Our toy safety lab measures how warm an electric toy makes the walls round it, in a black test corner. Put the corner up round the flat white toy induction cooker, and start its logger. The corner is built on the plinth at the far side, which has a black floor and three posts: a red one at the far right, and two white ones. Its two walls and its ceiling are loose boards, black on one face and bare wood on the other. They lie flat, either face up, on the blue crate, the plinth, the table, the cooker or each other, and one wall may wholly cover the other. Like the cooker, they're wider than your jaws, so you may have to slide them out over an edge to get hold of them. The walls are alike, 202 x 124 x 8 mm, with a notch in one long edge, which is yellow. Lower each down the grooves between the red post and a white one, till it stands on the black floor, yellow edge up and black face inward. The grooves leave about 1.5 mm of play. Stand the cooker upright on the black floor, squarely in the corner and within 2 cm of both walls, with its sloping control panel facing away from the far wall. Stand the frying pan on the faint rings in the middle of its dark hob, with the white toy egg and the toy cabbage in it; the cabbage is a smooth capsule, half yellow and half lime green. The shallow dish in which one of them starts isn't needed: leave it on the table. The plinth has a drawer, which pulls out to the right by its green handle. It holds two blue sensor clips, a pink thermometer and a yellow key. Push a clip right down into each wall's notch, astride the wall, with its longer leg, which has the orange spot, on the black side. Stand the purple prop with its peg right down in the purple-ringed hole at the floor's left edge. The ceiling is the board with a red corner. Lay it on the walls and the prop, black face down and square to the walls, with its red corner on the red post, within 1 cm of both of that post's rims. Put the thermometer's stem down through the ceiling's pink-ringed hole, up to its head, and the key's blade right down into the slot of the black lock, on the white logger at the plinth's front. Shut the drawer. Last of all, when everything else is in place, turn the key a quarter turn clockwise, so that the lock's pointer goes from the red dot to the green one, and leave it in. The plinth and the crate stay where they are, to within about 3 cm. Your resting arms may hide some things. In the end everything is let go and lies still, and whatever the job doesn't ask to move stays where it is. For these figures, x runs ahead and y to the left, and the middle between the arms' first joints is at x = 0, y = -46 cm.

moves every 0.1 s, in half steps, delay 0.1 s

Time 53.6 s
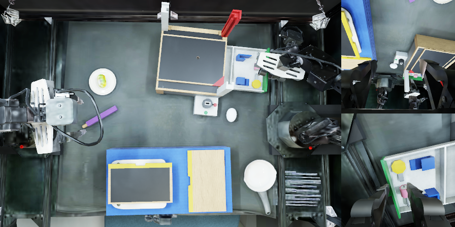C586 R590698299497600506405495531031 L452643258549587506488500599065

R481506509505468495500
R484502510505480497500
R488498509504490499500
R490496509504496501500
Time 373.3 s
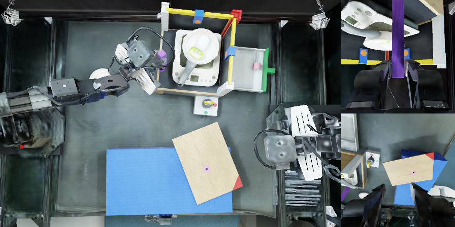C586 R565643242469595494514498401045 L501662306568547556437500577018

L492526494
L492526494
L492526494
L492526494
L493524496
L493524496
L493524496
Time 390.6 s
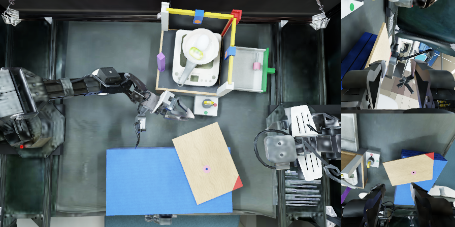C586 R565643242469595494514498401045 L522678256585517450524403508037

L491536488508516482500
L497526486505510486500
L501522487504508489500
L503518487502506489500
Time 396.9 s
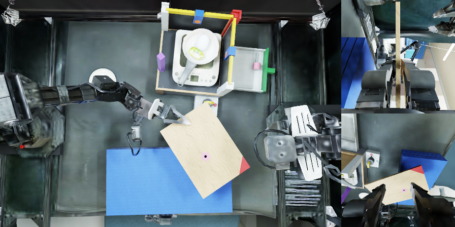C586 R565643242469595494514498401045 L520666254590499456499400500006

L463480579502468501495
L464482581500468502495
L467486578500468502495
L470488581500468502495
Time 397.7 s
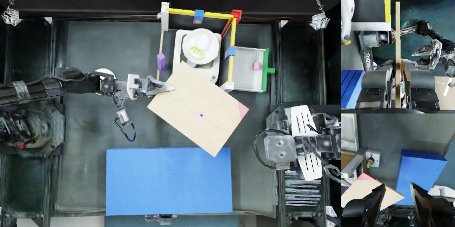C586 R565643242469595494514498401045 L509655279600499490499400500006

L481492583501468504495
L483494584501470504495
L486496590501468504495
L488494587501470504495
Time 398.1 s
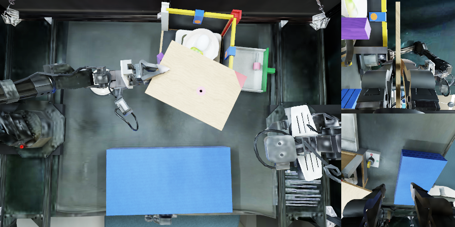C586 R565643242469595494514498401045 L505652292600499508499400499006

L495492592500468502495
L501488590502470500495
L502490588502472501495
L506500567500480502495
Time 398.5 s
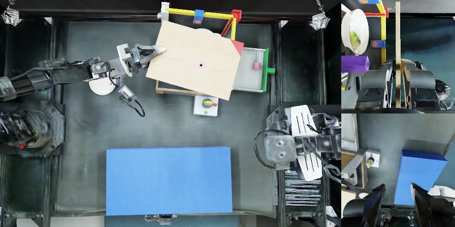C586 R565643242469595494514498401045 L503649305597499526499400499006

L510518557501484504495
L514530548501488504495
L513534546501488504495
L512532540501490504495
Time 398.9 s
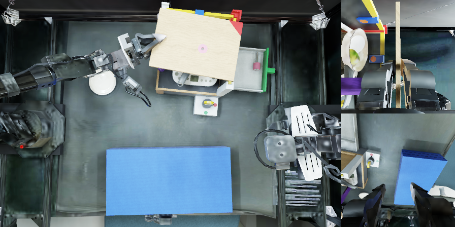C586 R565643242469595494514498401045 L504649313594499534499400499006

L511526536501492504495
L509524531501494504495
L509522531500494502495
L509524531501494504495
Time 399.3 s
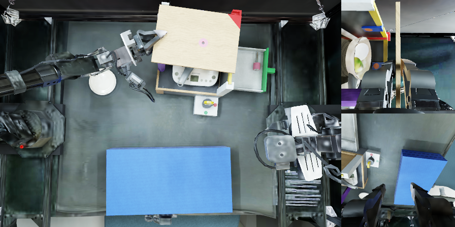C586 R565643242469595494514498401045 L504651317592499538499400500006

L511522530503494503495
L510522524503494503495
L509520519
L510516514
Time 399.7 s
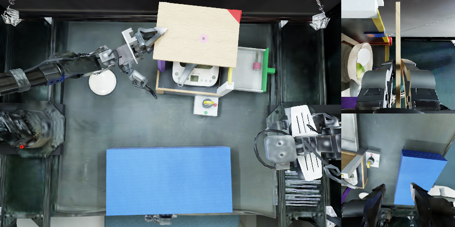C586 R565643242469595494514498401045 L504653320591499541499400499006

L509516512
L509514510
L509514510
L506512507
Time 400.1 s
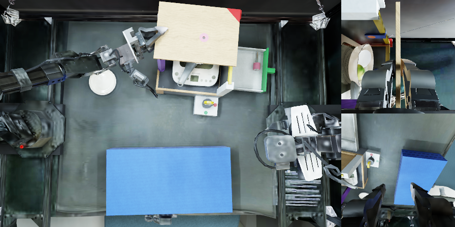C586 R565643242469595494514498401045 L505653320591499541500400499006

L503506505
L501502504
hold
hold
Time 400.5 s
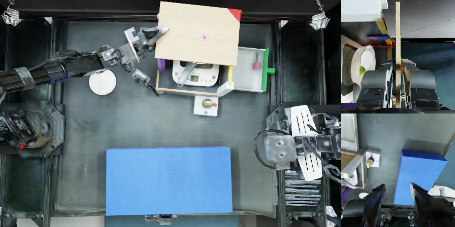C586 R565643242469595494514498401045 L505654321591500542501400499006

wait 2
L499508502
L499516504498500499495
L499520504
L500522500
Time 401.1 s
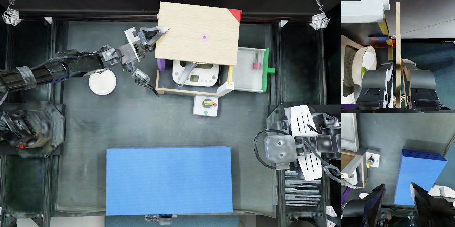C586 R565643242469595494514498401045 L505656322591500541500400499006

L500520498
L498520499
L502518501
L505518503
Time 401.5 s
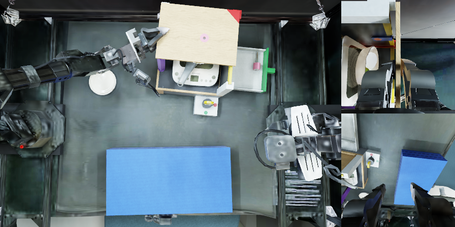C586 R565643242469595494514498401045 L506658322591499541499400499006

L503514503
L502508501
L500508502
L500508502
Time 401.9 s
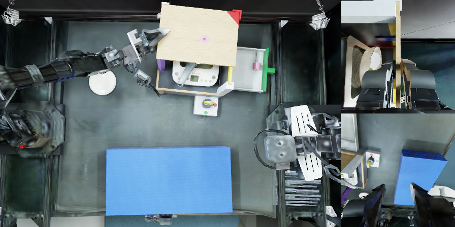C586 R565643242469595494514498401045 L506660322591500541500400499006

L500506502
L500506502
L500506502
L500506502
L500506502
L500506502
L500506502
L500506502
L500506502
L500506502
L500506502
L500506502
R507520521507488494500 L500506502498498500521
R513538546512476491500 L500506502498498500521
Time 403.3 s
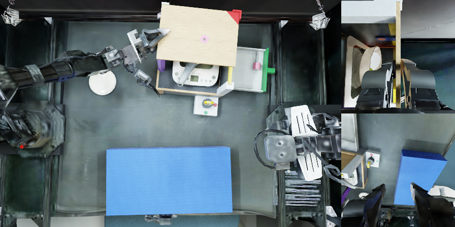C586 R565643242469595494516499401045 L506660322591499541500400499008

R513538546512480491500 L500506500499500502516
R516542550510478489500 L481506488
R519546553512470489500 L458508479
R516538548510478491500 L457504482
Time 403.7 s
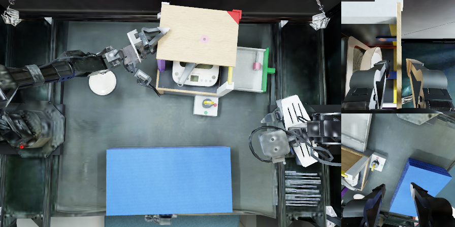C586 R567649251475597497532506406045 L505661322591500541500400499025

R516538550510478489495 L450498479
R517544554512472489495 L444498474
R516540548510478489500 L453496476
R516542552510478489500 L451496475489496505500
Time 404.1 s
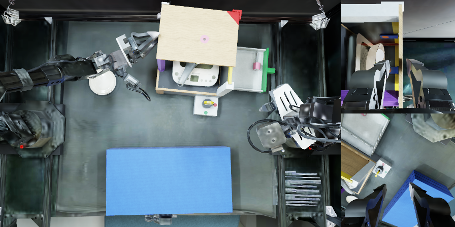C586 R570656260480598501548511413041 L498661319591500541500400499025

R519548555511472487500 L446498472478494509500
R516540548509478487500 L453500476480496509500
R516540550509478487500 L465504475476496510500
R519546555509470486500 L472508476470494511500
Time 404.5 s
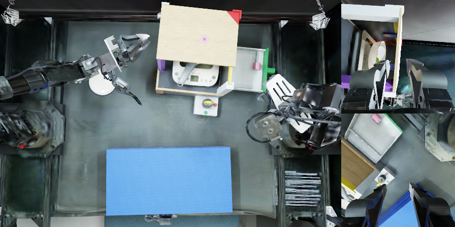C586 R572662269485599505562513423041 L491659316590507544504400508025

R517540547507478488500 L478506478474494510500
R518542551507478488500 L479508474472494511500
R519546555509470487500 L479510472468494512500
R519540547507476488500 L482508476473496508500
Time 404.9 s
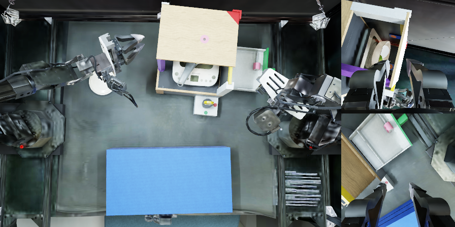C586 R575669278490599509576513436041 L487659314587518546508403524025

R520542551507478488500 L481508474473494508500
R521546553509470487500 L480504470471492509500
R520542549507476488500 L485502471475494508500
R520542549507476488500 L484500469473494508500
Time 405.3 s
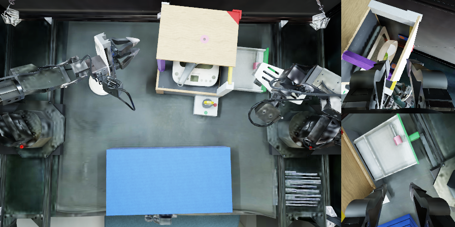C586 R577675287495599514586512451041 L484659311583530546510409540025

R521548555507472488500 L482496469471492507500
R519542547505476488500 L487496472475494506500
R522546548507476488500 L484494467475492506500
R520550551507472488500 L479492462471490507500
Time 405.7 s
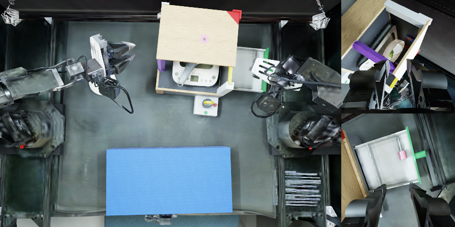C586 R580682296498598519594508466041 L480659307580540545511417555025

R519546547506474490500 L481492461473492507500
R521554544506478490500 L483492463475492506500
R520564540506478490500 L481492463473492507500
R518572541504478489500 L481492461473492507500
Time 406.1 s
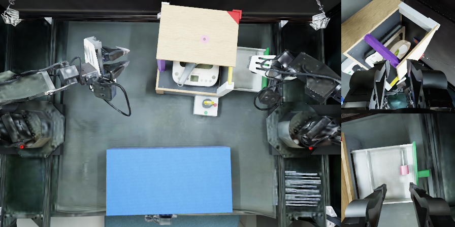C586 R582691305500597523598504482041 L477658302575550543510427568025

R514546525502486493500 L474490453469488507500
R510524508501494496500 L470488443465486508500
R508508498 L464484435464486511500
R507506494 L459484432462486511500
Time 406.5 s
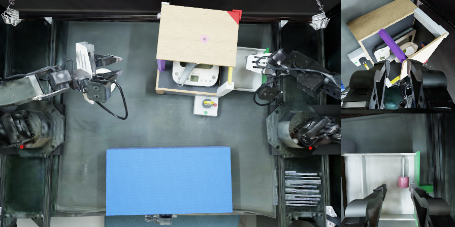C586 R583697310501597526599501489041 L472656295570561538505443582025

R507504494 L456482428462486511500
R507504494 L456480426462486511500
R505502497 L473486449475492508500
L471486449478494509500
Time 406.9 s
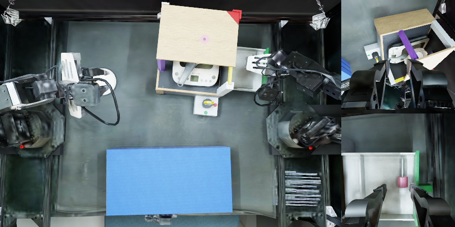C586 R584698309502597525599501490041 L465652283563572529499463593025

L465484440474492510500
L470486445478494509500
L470482443476494510500
L468482442476492510500
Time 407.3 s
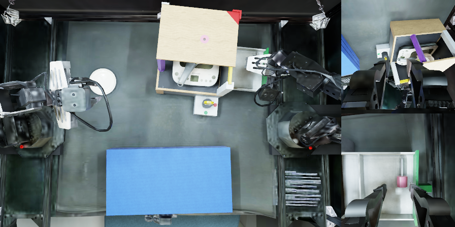C586 R584698309502597525599500490041 L459649275559578522495477597025

L470482441476492512500
L477484448480496511500
L482486457484498510500
L487488464487498507500
